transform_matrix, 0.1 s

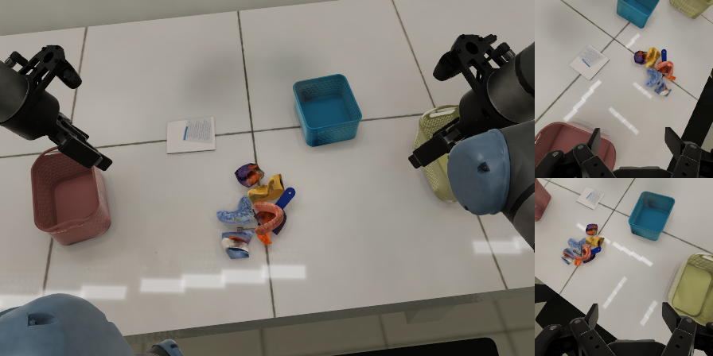R 432 -234 261, 18 32 -93, 63 -77 -14, 87. L 442 315 241, 11 -36 -93, -72 -67 18, 88. Camera 8 -11 855, 53 5 -85, 3 -100 -4
right matrix: 0.758 0.628 0.177 0.432 0.561 -0.766 0.315 -0.234 0.333 -0.139 -0.932 0.261; gripper: 0.087
left matrix: 0.685 -0.720 0.112 0.442 -0.646 -0.672 -0.363 0.315 0.336 0.176 -0.925 0.241; gripper: 0.088

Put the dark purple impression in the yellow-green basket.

right matrix: 0.592 0.806 0.013 0.457 0.740 -0.550 0.387 -0.178 0.318 -0.220 -0.922 0.198
left matrix: 0.572 -0.820 0.000 0.461 -0.753 -0.526 -0.395 0.303 0.324 0.226 -0.919 0.191
